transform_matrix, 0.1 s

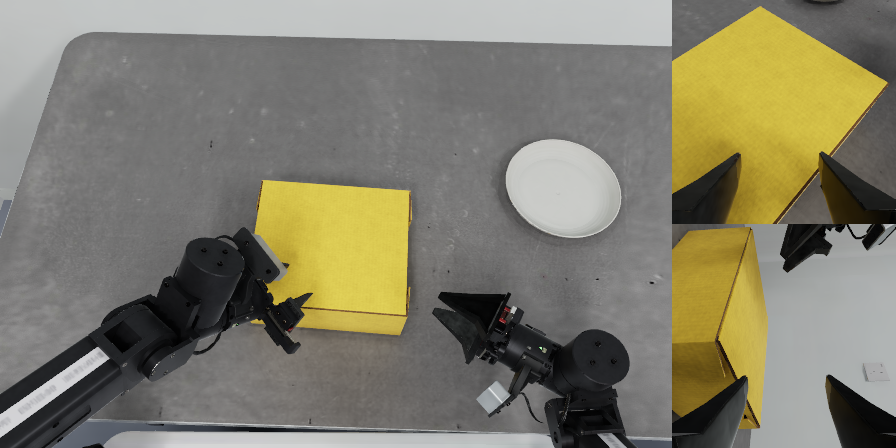R 225 -149 154, 52 85 -3, 6 0 100, 50. L 255 53 157, 47 -59 -66, -79 -62 -1, 49. Camera -1 -2 848, 45 0 -89, 0 -100 0
right matrix: -0.852 0.062 0.520 0.225 0.520 -0.004 0.854 -0.149 0.055 0.998 -0.029 0.154; gripper: 0.050
left matrix: 0.400 -0.788 0.467 0.255 -0.521 -0.615 -0.591 0.053 0.754 -0.007 -0.657 0.157; gripper: 0.049

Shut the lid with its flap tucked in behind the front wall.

right matrix: -0.828 0.077 0.556 0.231 0.557 -0.014 0.831 -0.153 0.072 0.997 -0.031 0.155
left matrix: 0.408 -0.795 0.449 0.237 -0.539 -0.606 -0.585 0.073 0.737 -0.004 -0.676 0.178; gripper: 0.050
